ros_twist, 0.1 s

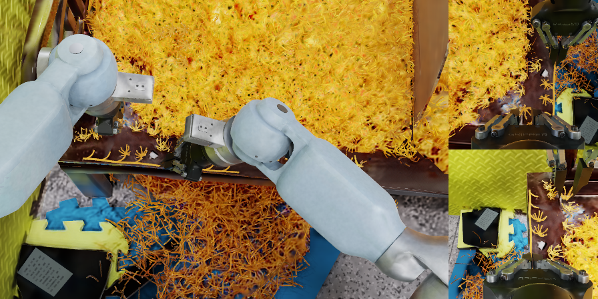R 490 108 10, 15 56 -82, 97 -26 0, 4. L 562 171 71, 9 -4 -100, -96 25 -10, 19. Camera 114 58 1286, 29 -5 -96, -17 -99 0

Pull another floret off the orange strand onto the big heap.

right_twist: {linear: {x: 0.000, y: 0.000, z: 0.000}, angular: {x: 0.00, y: 0.00, z: 0.00}}
right_gripper: {position: 0.000}
left_twist: {linear: {x: 0.094, y: -0.096, z: 0.060}, angular: {x: -0.21, y: -0.15, z: -0.02}}
left_gripper: {position: 0.000}
